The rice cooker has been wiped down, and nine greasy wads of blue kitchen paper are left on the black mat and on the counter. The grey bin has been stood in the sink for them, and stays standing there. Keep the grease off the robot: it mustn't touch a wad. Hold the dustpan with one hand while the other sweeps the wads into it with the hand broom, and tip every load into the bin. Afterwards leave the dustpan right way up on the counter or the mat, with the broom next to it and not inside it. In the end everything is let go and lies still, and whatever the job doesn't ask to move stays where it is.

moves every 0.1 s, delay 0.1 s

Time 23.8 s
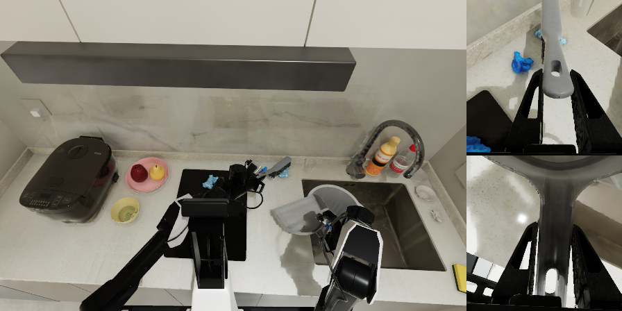C551 R581715326488594530593500537026 L531708394565538566571501429021

hold
hold
L501508500
L502515501
L501518501
L501521500
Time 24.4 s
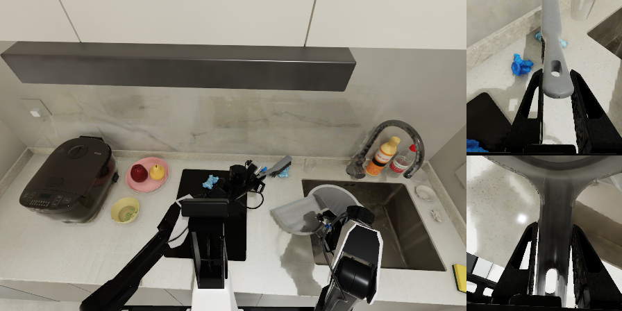C551 R581715326487594530593500537026 L532709394565537566571501430021

L500513500
L500507501
L495503496
L490504491
L483502484
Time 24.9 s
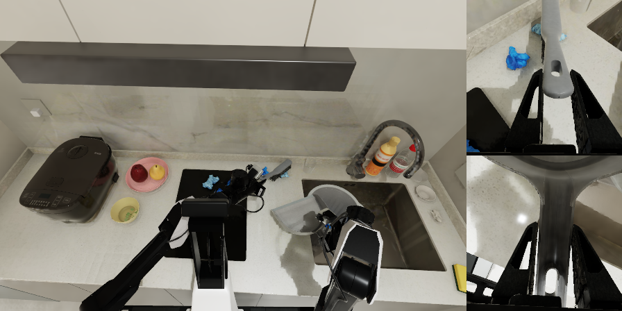C551 R581715326487594530593500537026 L533713393565537566571501430021

L479501480
L477501476
L476502476
L475502475
L476502474
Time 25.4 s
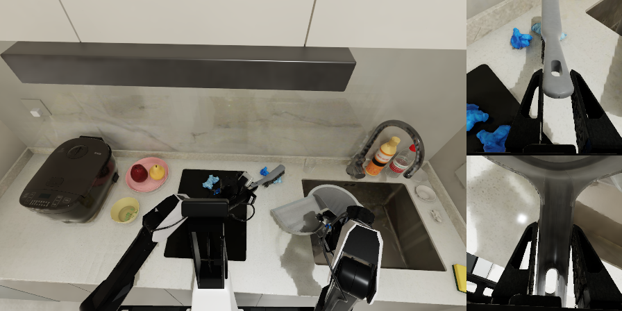C551 R581715326487594530593500537026 L522713383565537566571501430021

L476502473
L477502474
L480503477
L483503481
L490492488
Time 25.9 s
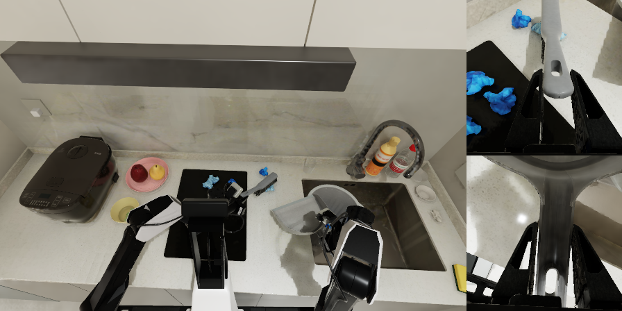C551 R581715326487594530593500537026 L512713372565537566571501430021

L495482495
L491479509501501498490
L484482522503501496490
L478494532504500495490
L474504536505499495490
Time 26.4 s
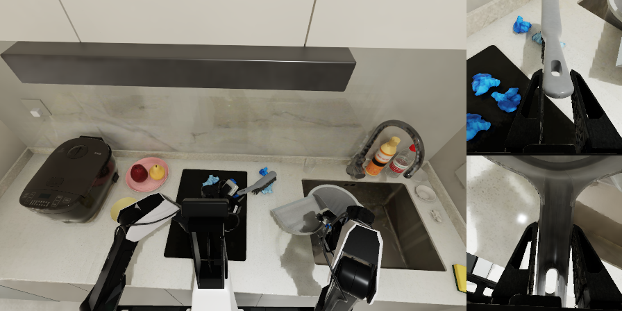C551 R581715326487594530593500537026 L508707373568534565569500428021

L481507526504499497490
L482511524503500498490
L483509524503501497490
L483506525504500496490
L487505518502499498490
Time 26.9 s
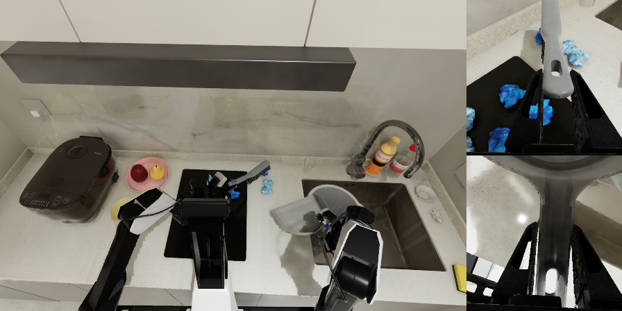C551 R581715326487594530593500537026 L500710385571525566568500427021

L491505513502500499490
L492504512502500498490
L491503513
L491504512501500499490
L493503510
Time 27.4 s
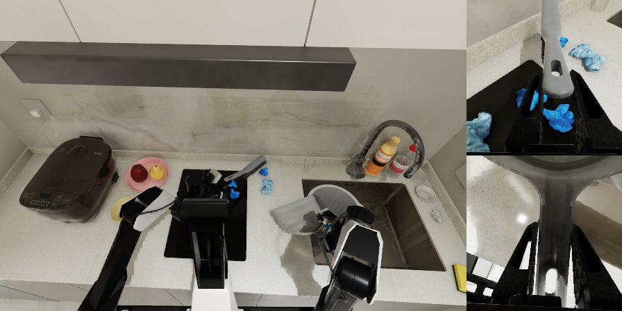C551 R581715326487594530593500537026 L496712391571521567568500427021

L494502509502500499490
L494502508
L494503508501500499490
L494503507
L495501505
